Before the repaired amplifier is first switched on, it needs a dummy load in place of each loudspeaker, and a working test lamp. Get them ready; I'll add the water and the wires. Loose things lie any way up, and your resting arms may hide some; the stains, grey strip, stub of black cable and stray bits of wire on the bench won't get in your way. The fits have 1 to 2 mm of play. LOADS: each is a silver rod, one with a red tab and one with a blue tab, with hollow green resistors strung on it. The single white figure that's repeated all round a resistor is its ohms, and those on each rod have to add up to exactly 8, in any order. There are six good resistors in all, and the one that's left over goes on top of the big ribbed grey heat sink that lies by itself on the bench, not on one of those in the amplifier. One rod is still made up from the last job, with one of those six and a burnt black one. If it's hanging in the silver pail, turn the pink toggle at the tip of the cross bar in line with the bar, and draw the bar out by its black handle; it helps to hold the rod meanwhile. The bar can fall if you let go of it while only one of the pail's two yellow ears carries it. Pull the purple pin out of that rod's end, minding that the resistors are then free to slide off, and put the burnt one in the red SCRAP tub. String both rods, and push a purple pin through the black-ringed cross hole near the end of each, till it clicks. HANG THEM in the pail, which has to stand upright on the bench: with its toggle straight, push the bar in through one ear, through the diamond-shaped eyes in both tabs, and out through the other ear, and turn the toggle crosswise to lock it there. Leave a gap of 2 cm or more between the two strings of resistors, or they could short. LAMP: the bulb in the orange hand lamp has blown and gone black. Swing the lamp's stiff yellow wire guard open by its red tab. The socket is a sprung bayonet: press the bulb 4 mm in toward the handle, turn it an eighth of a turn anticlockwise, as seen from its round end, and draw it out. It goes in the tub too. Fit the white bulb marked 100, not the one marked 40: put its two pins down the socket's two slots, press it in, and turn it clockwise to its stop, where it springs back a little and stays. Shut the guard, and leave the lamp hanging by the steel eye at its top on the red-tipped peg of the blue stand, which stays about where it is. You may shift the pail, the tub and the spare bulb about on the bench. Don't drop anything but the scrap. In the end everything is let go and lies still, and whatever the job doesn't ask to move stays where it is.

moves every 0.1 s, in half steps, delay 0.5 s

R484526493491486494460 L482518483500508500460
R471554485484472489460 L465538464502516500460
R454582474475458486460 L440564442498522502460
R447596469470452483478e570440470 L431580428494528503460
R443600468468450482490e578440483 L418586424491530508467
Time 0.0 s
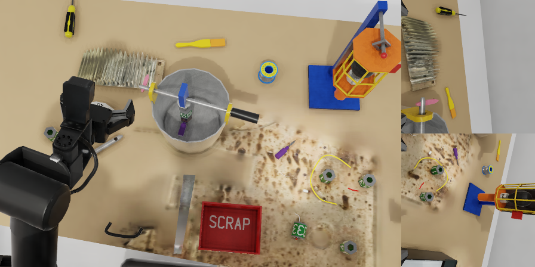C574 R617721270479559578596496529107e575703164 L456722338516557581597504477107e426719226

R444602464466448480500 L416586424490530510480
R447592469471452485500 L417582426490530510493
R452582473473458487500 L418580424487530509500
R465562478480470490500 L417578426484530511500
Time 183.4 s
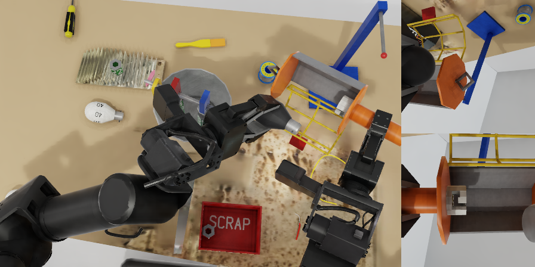C574 R583685313543503590484402511030e604706204 L536691315580542544519414547050e424706260

L481600434492534554490
L485602432492536554490e524470542
L489606431494536552490e537470544
L487610433496536554490
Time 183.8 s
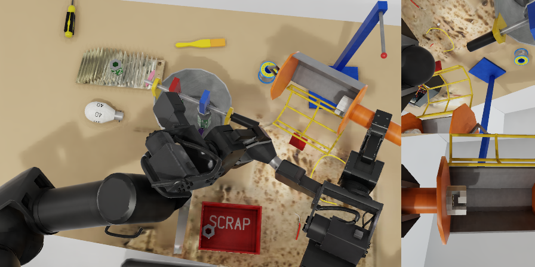C574 R583685313543503590484402511030e604706204 L532704304570566528549427548050e422703264

L490610435498536551490
L494608438501534547490e575456551
L494594460504524534490e560468535
L495582483506514519490
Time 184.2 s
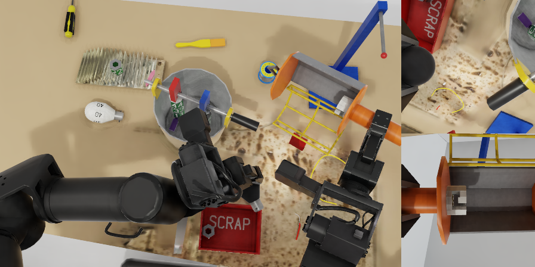C574 R583685313543503590484402511030e604706204 L528725290543590507583457535050e424698270

L497568494502506510490
L497556496
L498538500e510486512
L500528498e512478518
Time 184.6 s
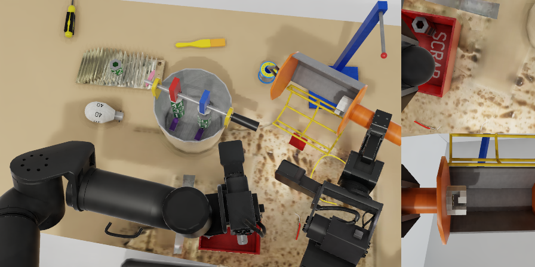C574 R583685313543503590484402511030e604706204 L526751274506600498599494511050e437693279

L499510506504500501514
L498504502502500500514
L500500502500502500512
Le504488509
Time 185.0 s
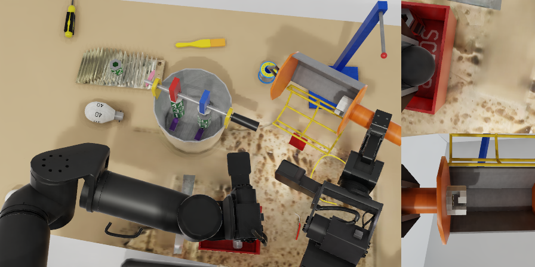C574 R583685313543503590484402511030e604706204 L526764273500600499600500507050e442693279

Le504488509
hold
hold
hold
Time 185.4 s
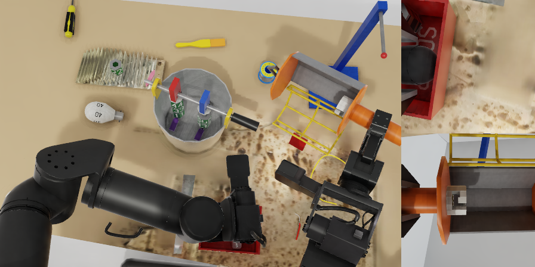C574 R583685313543503590484402511030e604706204 L526766273500600500600500507061e444691281

L502464500
L500428498
L471420508504496499507
L438430514507492503507e448446526
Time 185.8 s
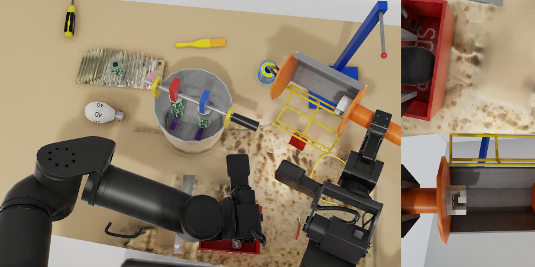C574 R583685313543503590484402511030e604706204 L526766273500600499600501506062e444689282

L401458517507488507505e424444519
L380480521509488506500
L367494515507484507500
L368494513505480507500
L370496513505478505500e392454466
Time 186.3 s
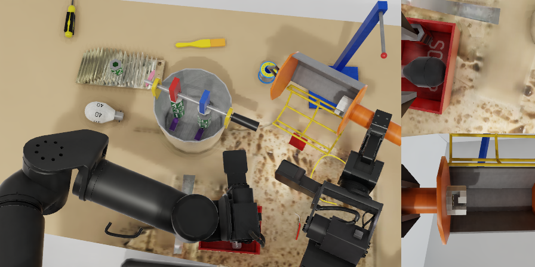C574 R583685313543503590484402511030e604706204 L521754273499600500600501508066e439685284

L370496515504478501500e389448454
L368496513502476502500
L368498513500474500500
L372500512500472498500
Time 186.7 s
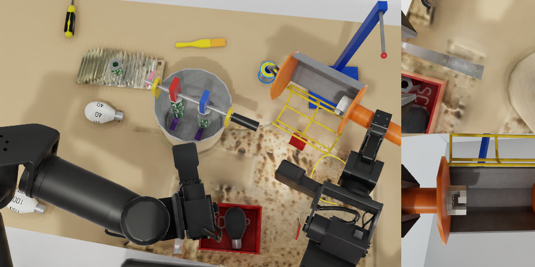C574 R583685313543503590484402511030e604706204 L497749277494600506598505520069e419676283

L370500513500468498500
L370500511499466494500
L368502511498464492500
L366506512497460493500
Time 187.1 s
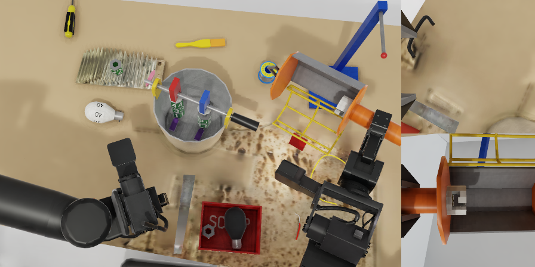C574 R583685313543503590484402511030e604706204 L470749280492599506593505536069e396667271

L366506514497458493500
L367508515496454491500
L366510514496452489500
L378512509494452489500
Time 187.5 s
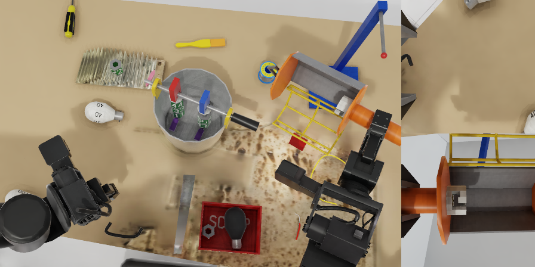C574 R583685313543503590484402511030e604706204 L444749282495600504583502556069e378658247

L391514507494454491500e499484472
L422512507495464493500e500488490
L444512496491474498500
L475506497496488499500
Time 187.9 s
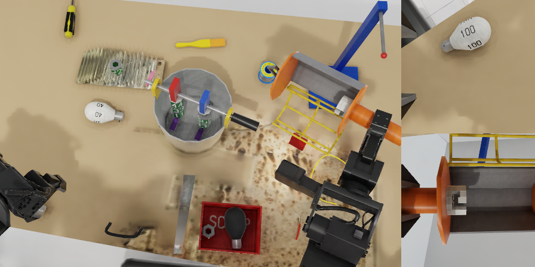C574 R583685313543503590484402511030e604706204 L418751283503600499562499578069e371653225

L490502500
hold
hold
hold
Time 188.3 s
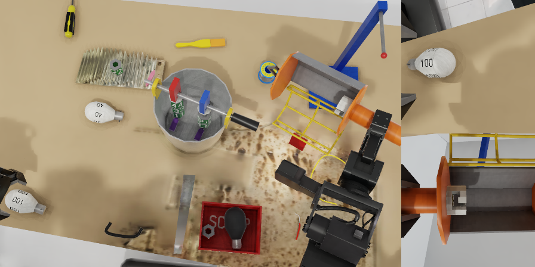C574 R583685313543503590484402511030e604706204 L399754284511599496536499593069e371651219

hold
L500524500500500502492
L500548502501500504492
L501552496499502504495
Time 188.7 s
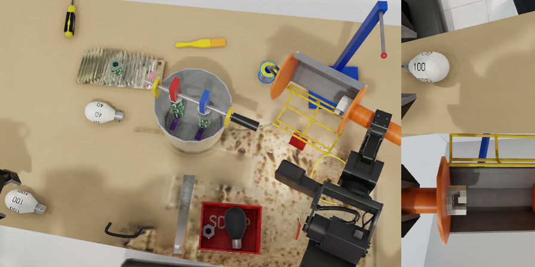C574 R583685313543503590484402511030e604706204 L397754284511599496533500594069e371651219

L501544494
L501538494
L501534494
L501520494498500500460
L499508494498500500460
L499504496500500500460
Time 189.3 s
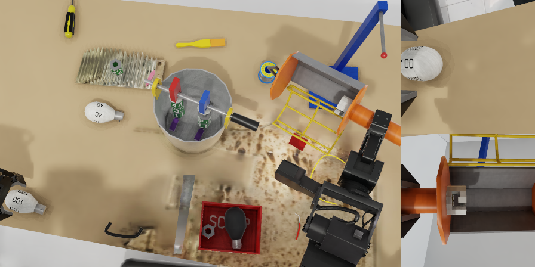C574 R583685313543503590484402511030e604706204 L397762285510599497534500594062e371652224

L499504496500500500460
L499504496500500502460
L499504496
L499504496
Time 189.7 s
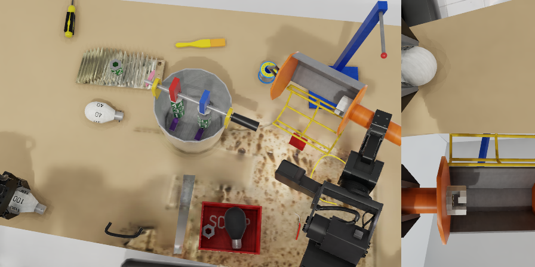C574 R583685313543503590484402511030e604706204 L398767285510599496534500594050e371654227

L499504496
L499504496
L499504496
L499504496
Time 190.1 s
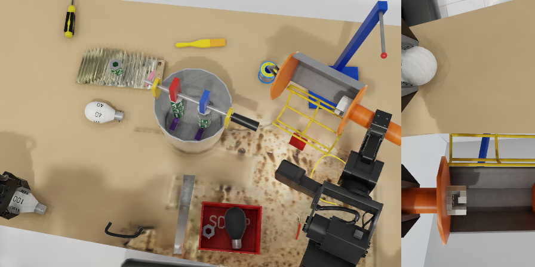C574 R583685313543503590484402511030e604706204 L398767285509600497534500594050e371654227

L499504496
L499504496
L499504496
L499504496
L500470498
L502436498
L542426516511508504490
L585434528518514511490
L615438529520520508490
L624442529521522504490
L624442529520522500490
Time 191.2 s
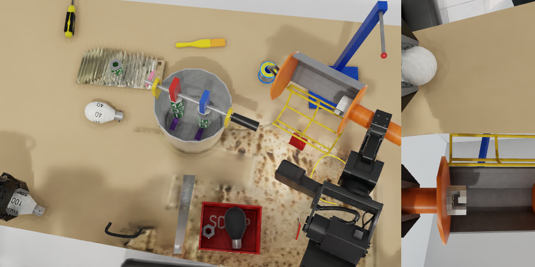C574 R583685313543503590484402511030e604706204 L398763284509600495534501594050e371653225

L623442527520522498490
L622442530522520496490
L623442527521520492490
L621440528520520488490
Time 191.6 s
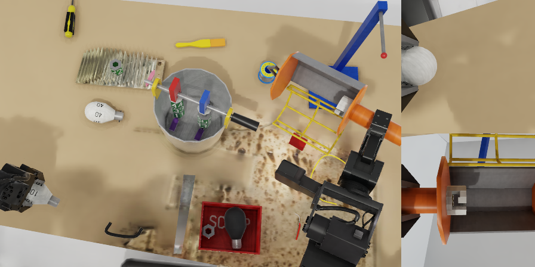C574 R583685313543503590484402511030e604706204 L414750289502600507543492590050e371652225

L621438528519520484490
L621438528521518482490
L619438528521516480490e532528561
L619438526517516474490e535532554
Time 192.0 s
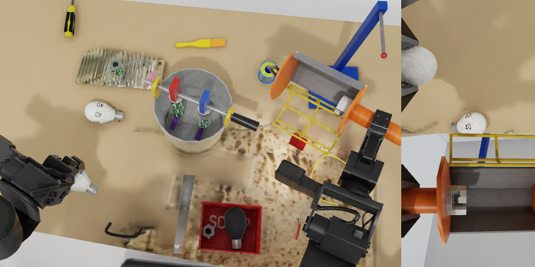C574 R583685313543503590484402511030e604706204 L439739295506597522554479581050e373655237

L618440522517514470490
L619436524517512470490
L619438524514510469490
L617436526516508464490
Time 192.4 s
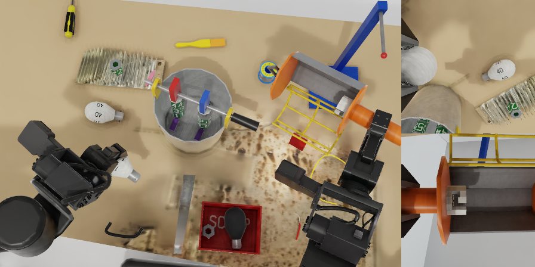C574 R583685313543503590484402511030e604706204 L463726301520592534561461569050e379657252

L615436525515506460490e549554533
L613436525512504459490e554568526
L612438523508504456490
L606440522508502458490
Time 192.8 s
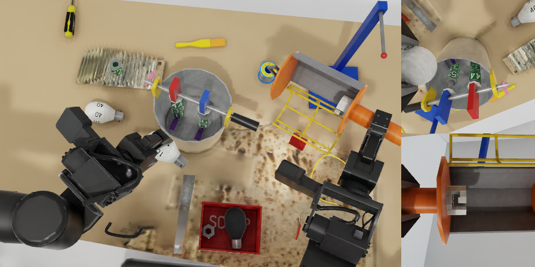C574 R583685313543503590484402511030e604706204 L488713307542580542556440558050e387663263

L596444522506500458490
L583454517503500463490e559570501
L568462515502498467490e558568493
L563484520499498476490
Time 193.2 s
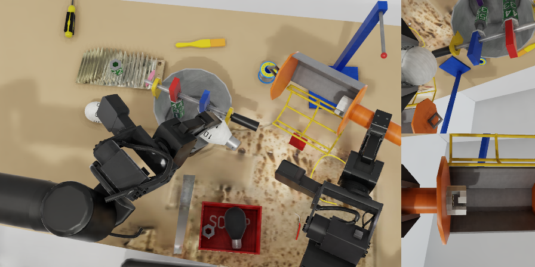C574 R583685313543503590484402511030e604706204 L513699312565560547538421548050e398673271

L565498530499498486490
L555508532
L544516528
L521508516e525514501
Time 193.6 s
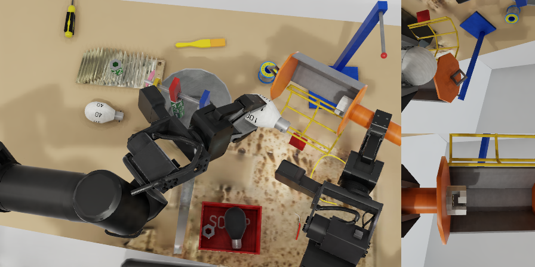C574 R583685313543503590484402511030e604706204 L532688316579536549513411543050e410684274

L507500505e509512496
hold
hold
hold
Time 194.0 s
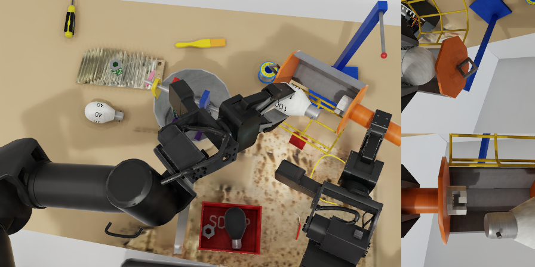C574 R583685313543503590484402511030e604706204 L544688322582529550505410544050e421690276

L512508510500502500490
L523514522500506500490
L525514526498506498490
L523510526
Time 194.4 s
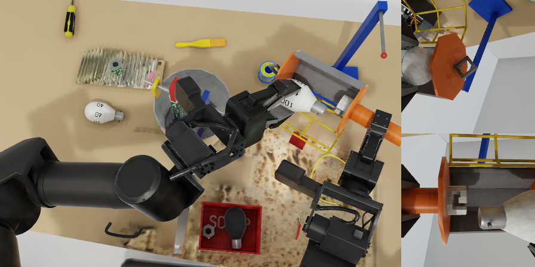C574 R583685313543503590484402511030e604706204 L546688323582529550505410544050e424691276

L522506518
L521506512
L513502506e516510497
L505500503e509510494
hold
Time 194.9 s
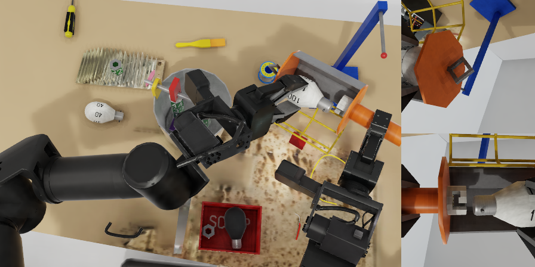C574 R583685313543503590484402511030e604706204 L551691327584529547506411544050e426692277

hold
hold
hold
L499500496498496502490
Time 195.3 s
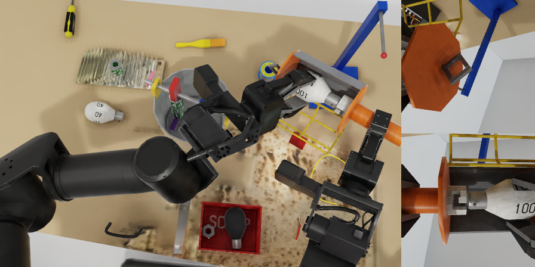C574 R583685313543503590484402511030e604706204 L554692329584528547506410544050e430692277

L501498494499492504490
L511494486
L515492485
L516494487
L517494484
L521494482
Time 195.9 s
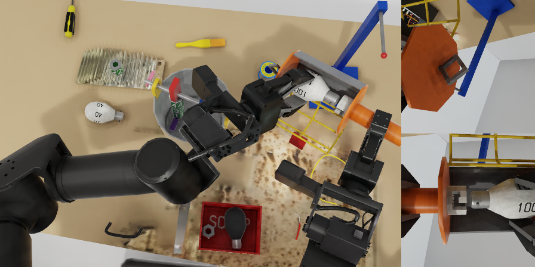C574 R583685313543503590484402511030e604706204 L553692329582530549505411545050e431693277

L519494484
L513496491
L507496495
L503498495
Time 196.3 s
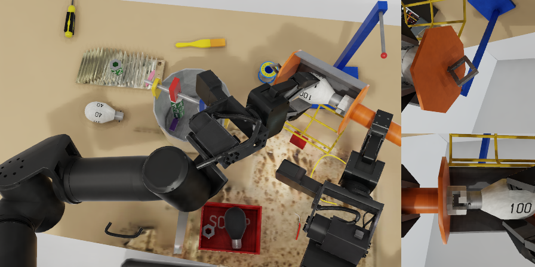C574 R583684313543503590484402510030e604706204 L556691327581530550505411545050e434693278

L503498495
L503498495
L503498495
L503498495
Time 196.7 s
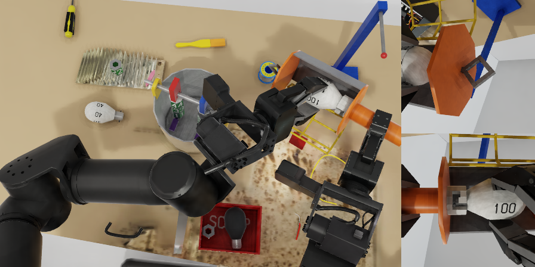C574 R583685313543503590484402511030e604706204 L558691325581530550505411545050e437694278

L503498495
L501498496
L501498496
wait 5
L502500498511498492490
L502500500523494483490
R498504500 L502506498530492476490
R498504500 L502506498536492473490
R498506500 L500508498537492472490
R498508500 L500510498536490473490
R498508500 L502510500536490473490
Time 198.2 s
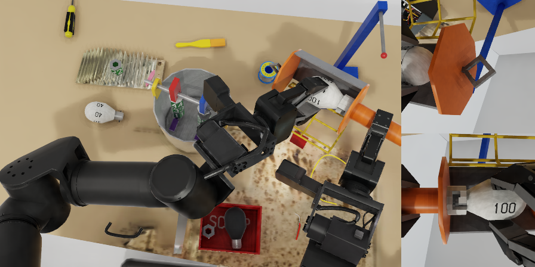C574 R583684313543502590484402510030e604706204 L559690325582523553501408539050e436695277

R500508502 L504508499536490473490
R500508502 L502508500534492477490
R500508500 L502508500532492477490
R500508500 L502506500525494483490
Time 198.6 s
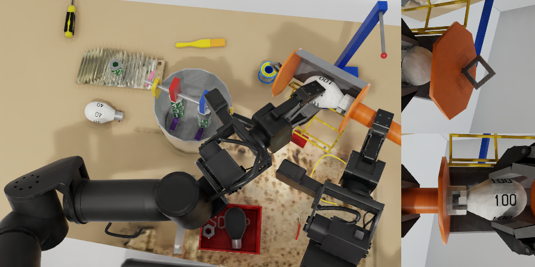C574 R583683313543501590484402509030e604706205 L559689325579491560479403513050e435702270

R500508500 L504506499516496489490
R500508500 L498506502506498497490
R500506500 L493506505497500505490
R500506500 L493504505497500505514
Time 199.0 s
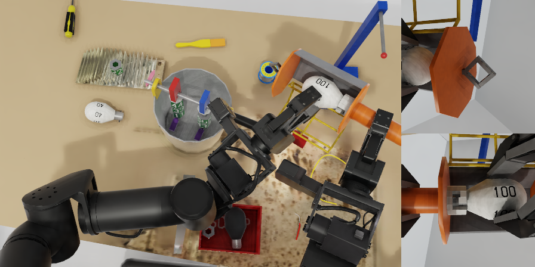C574 R583683313543502590484402509030e604706205 L559690325570460559461409486050e440706265

L495500505500500500509
L495500505500500500506
L492504510
L492506512
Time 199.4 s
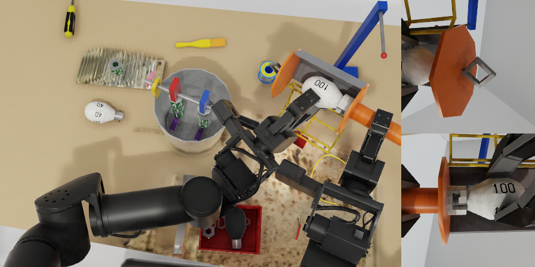C574 R583684313543502590484402510030e604706204 L559691325566451556455413477050e444708264

L494506511
L492506512
L492506512
L492506512
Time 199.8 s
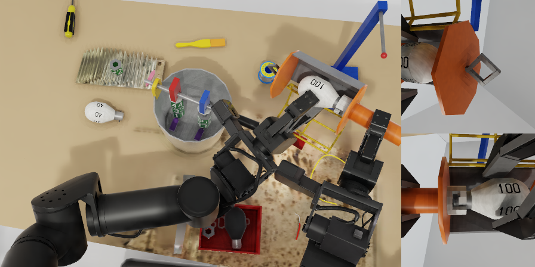C574 R583685313543503590484402511030e604706204 L559690324568452555455413479058e443708264

L492506512
L492506512
L494504511
L497502507
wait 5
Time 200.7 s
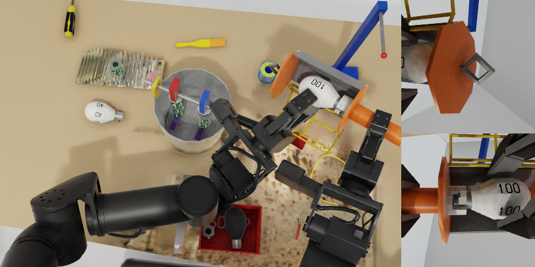C574 R583685313543503590484402511030e604706204 L558691325568452556456413478058e442708264

hold
L478516482
L456532462
L446550441503496506460
L446554433508494511460
L459562424521488524460
L469568422533482536473
L483568434537484542486e484514468
L489568451539486543500e488508478
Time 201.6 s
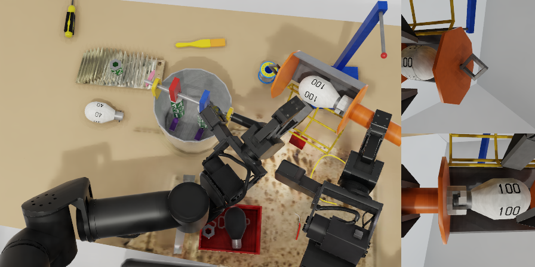C574 R583685313543503590484402511030e604706204 L552694321567452557457413476052e437709261

L490564469541488545500
L495562476540490547500
L498552490541492545500
L503550493541494545500
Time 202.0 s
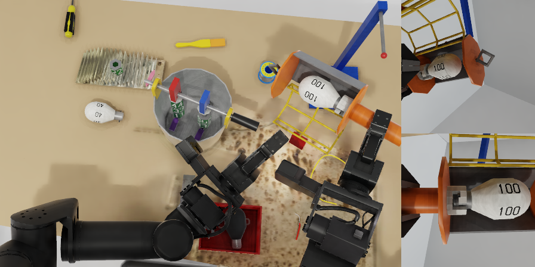C574 R583685313543503590484402511030e604706204 L544704309569453555474413459000e430711255

L505548505544494547500
L506544511545494544500e495488517
L508538523542496539500e499488516
L510534531537496536500
